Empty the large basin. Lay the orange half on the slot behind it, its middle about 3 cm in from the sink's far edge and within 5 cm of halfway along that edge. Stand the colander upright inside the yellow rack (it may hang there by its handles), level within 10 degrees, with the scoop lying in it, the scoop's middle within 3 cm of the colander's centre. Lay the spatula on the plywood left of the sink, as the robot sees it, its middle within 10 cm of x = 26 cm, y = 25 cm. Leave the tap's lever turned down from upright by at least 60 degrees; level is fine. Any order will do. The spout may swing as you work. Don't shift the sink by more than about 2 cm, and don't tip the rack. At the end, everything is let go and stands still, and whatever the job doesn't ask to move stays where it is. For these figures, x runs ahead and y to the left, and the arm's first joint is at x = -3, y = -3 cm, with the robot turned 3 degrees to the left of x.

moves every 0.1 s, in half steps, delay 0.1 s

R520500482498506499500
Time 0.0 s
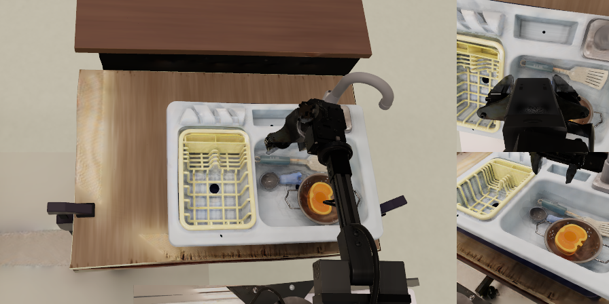C567 R559700331490599509403492479056

R545500470498512496500
R576498443493522495500
R598500425490528493500
R598518425488530492500
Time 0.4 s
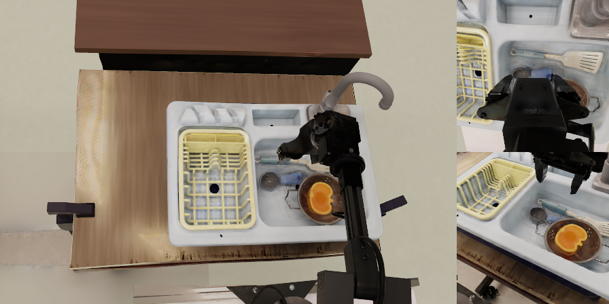C567 R569700322492600505401492493056

R585534433491526492500
R551550458495512494500
R527556482
R512536496
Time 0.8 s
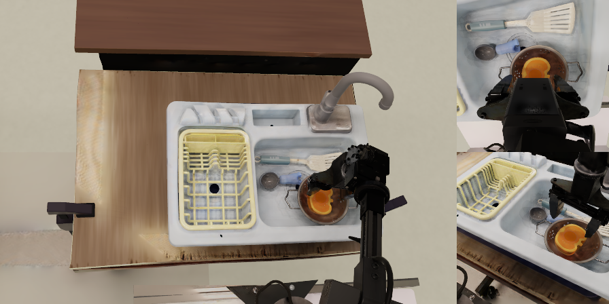C567 R579707313495600502400495505056

R508516496
R508506498
R507506500
R507506500
R507506500
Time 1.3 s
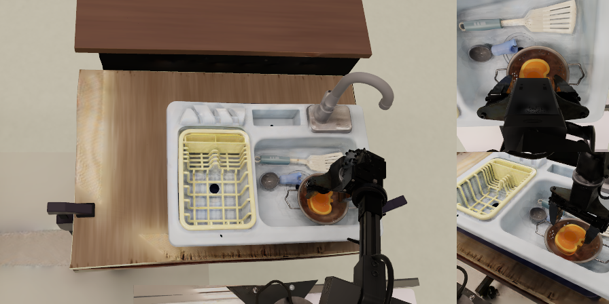C567 R579709312495600501400495505056

R507504500
R506502499
hold
hold
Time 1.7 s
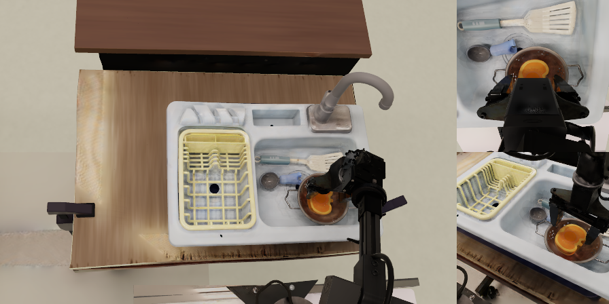C567 R580709312496600501400496503056

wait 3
R496516502
R494532501
R491540499
R491538499
R494528498
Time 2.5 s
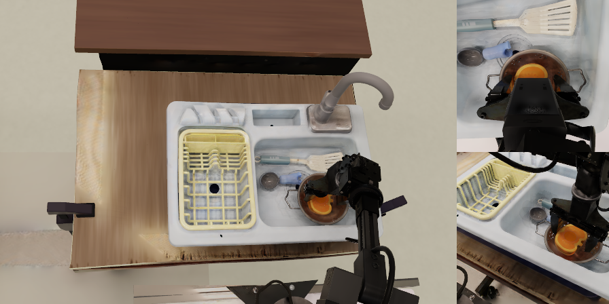C567 R580716312497600502400497504056

R494518498
R494508501501502503460
R494504501501502503460
R494502501499502502460
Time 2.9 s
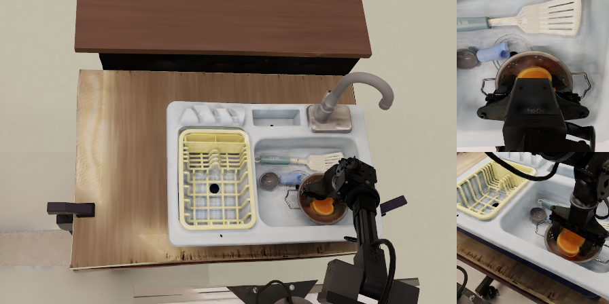C567 R580718312497600501400497504046

R494502501499502502460
R494502501499500502460
R496502499
R497478501
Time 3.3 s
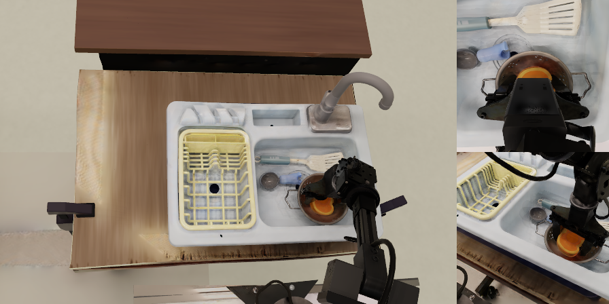C567 R580718312497600501400497504045

R499454502
R497418508
R499388519507500497490
R492406529508502498490
R488436535507500497490
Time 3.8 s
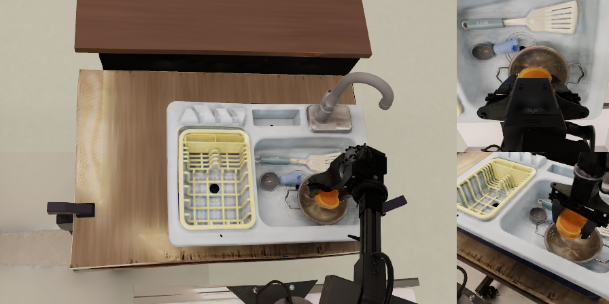C567 R579703314495600500400495504045

R490468522
R496484509
R500492500
R501492498
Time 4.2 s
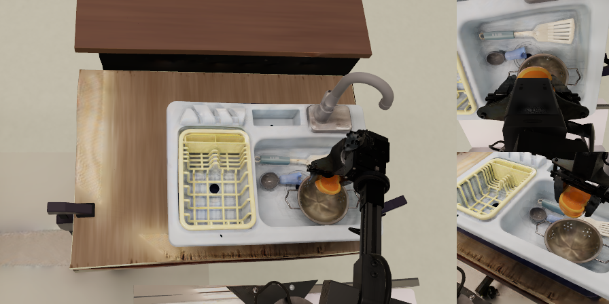C567 R577700317495600502400495503045

R503492499
R503492499
R503494499
R502496501
hold
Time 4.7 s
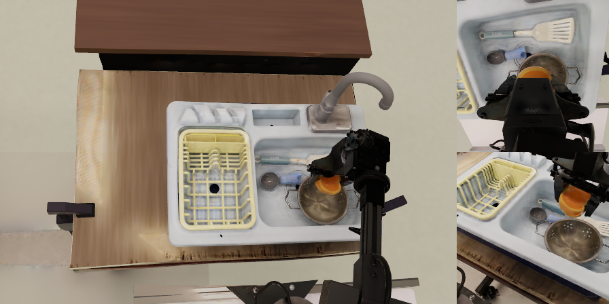C567 R577699317495600501400495503045

hold
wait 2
R486500524
R470500547
R447502580
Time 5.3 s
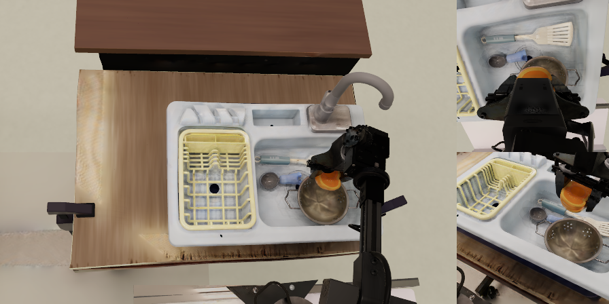C567 R575698321496600503400496505045

R434506603
R428510611
R429510609
R448522583
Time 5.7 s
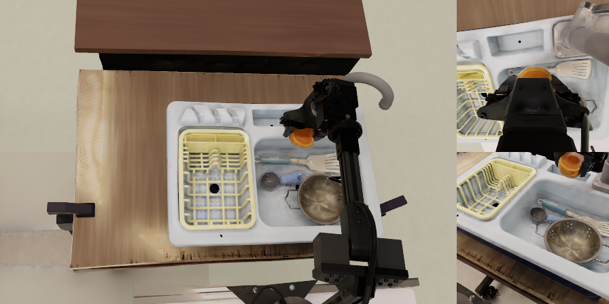C567 R562697342495600503400495505045

R463534557
R483544525
R493548507
R498538499
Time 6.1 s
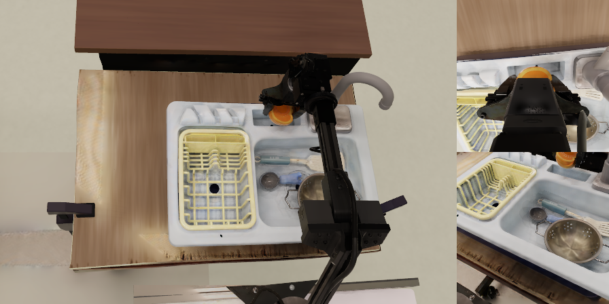C567 R557702349495600502400495503045

R499526497
R498516499500500500514
R501512498498500499511
R500510500500500500510
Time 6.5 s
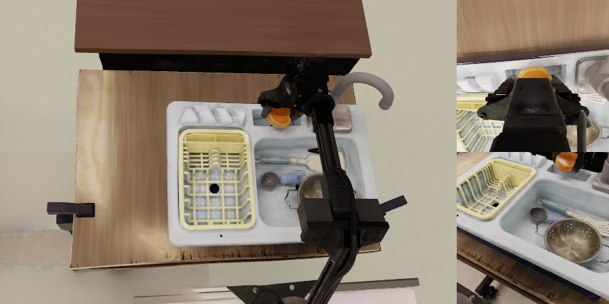C567 R557704349496600501400496504054

R498510499
R498510499
R498508499
R498506499
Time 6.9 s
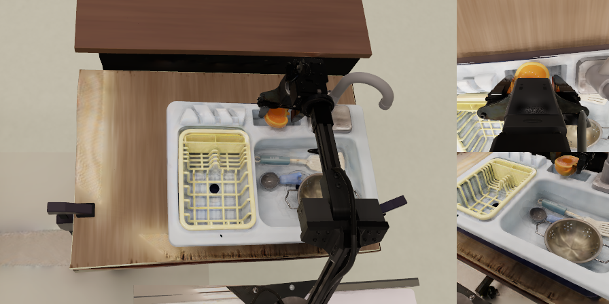C567 R557705349496600501400496504055

hold
hold
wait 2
R500472500498510499500
R500442500498520499500
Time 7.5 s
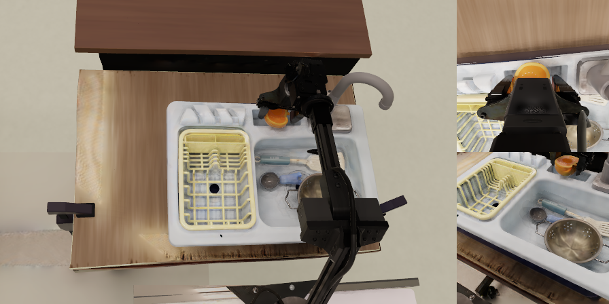C567 R557706349496600501400496507055

R512432521499526497485
R525436544502530494485
R544454570502532494463
R558482581498534496470
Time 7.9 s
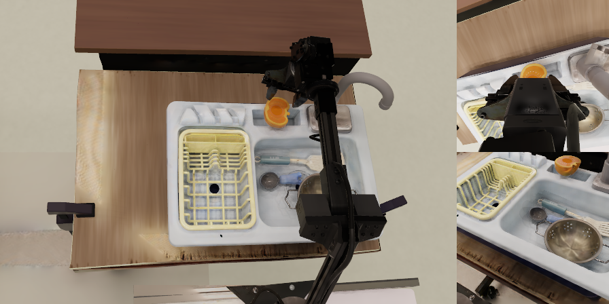C567 R559693356498600502403498525029

R579494557498528496471
R590496528498520496485
R583490499498512499500
R575490483
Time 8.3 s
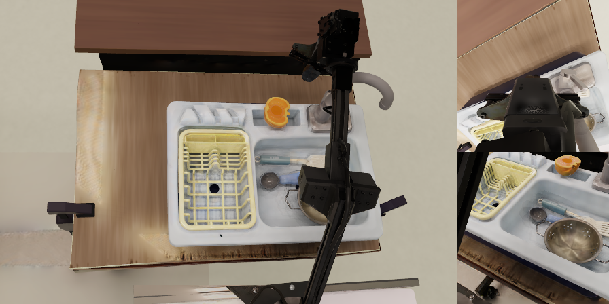C567 R573693364500600501409500541000

R543490484
R517488490
R503486495
R502488497
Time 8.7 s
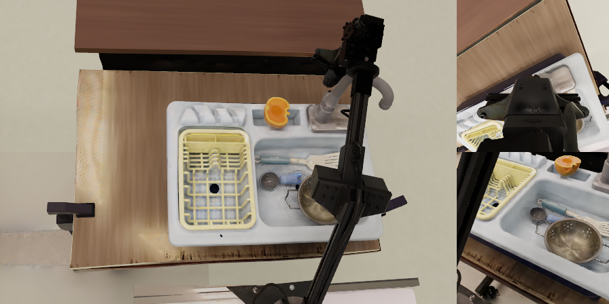C567 R579693363500600499409500543000

R502488497
R502490497
R502492497
R501494498
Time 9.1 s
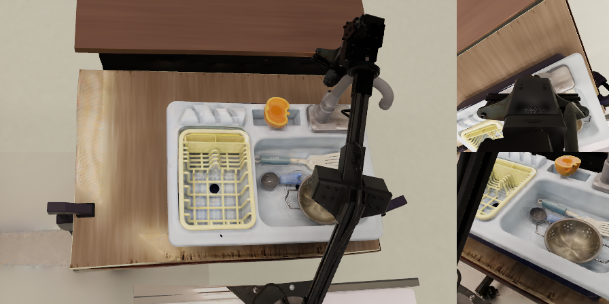C567 R579692362500600499409500542000

hold
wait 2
R516498494
R531500487
R537504482
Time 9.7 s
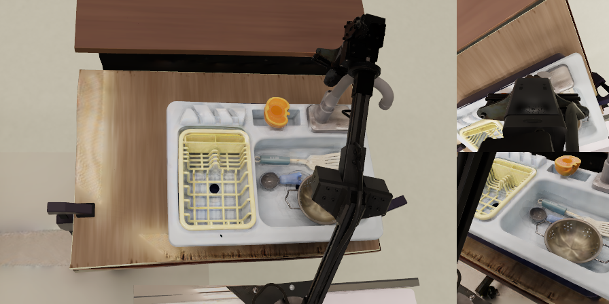C567 R580692361499600498408500539000

R545506480
R539516483
R535524485
R527528489
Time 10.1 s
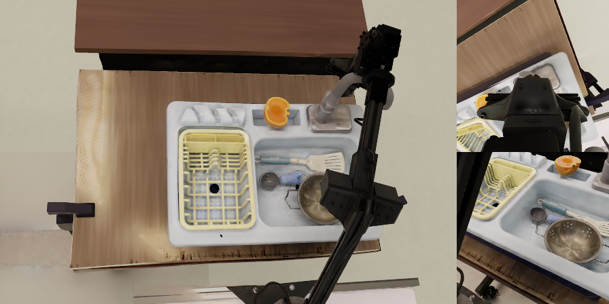C567 R587695358500600499408500540000

R521530490
R513520495
R504510498
hold
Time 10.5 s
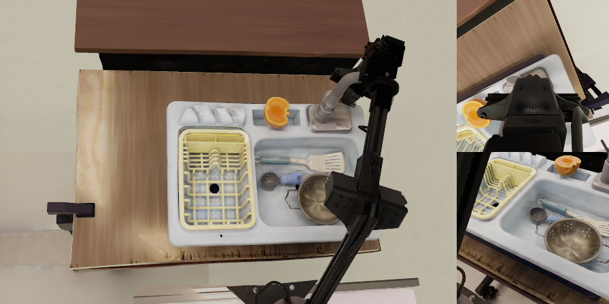C567 R590698357500600498409500540000

hold
R483486507
R468472514
R430472532
R395480547
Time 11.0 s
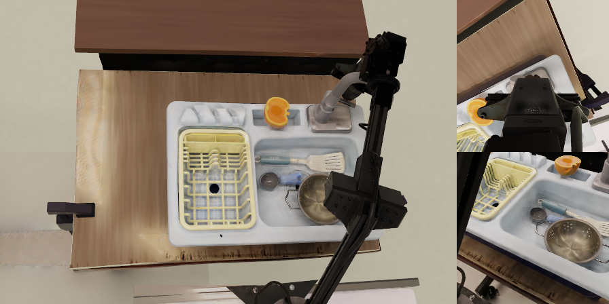C567 R586693360500600502409500542000

R386500535497498501500
R394510519496502499500
R423510474492530497500
R446510438490552493500
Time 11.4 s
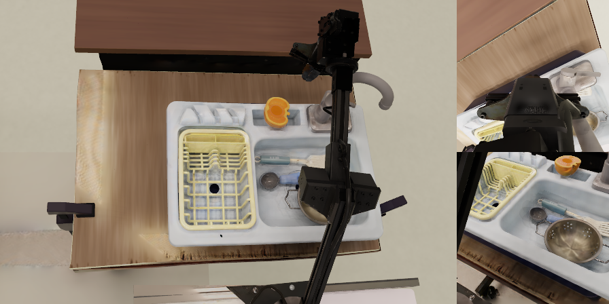C567 R566694362500600497413501549000

R475508412490560493514
R492500407493558493505
R518504408493560493506
R537508414493560493500
